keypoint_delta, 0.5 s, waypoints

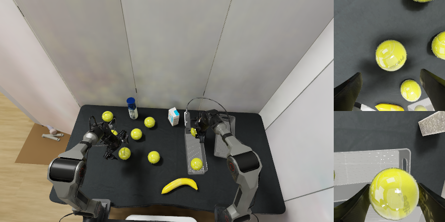R 186 932 489, -10 98 18, -2 -18 98, 64. L -220 960 388, 24 97 -3, 49 -10 86, 92. Camera 1060, 2 83 55, 100 -2 0

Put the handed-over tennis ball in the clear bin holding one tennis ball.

R499538497499498516500503485 L503531502504497505499501498
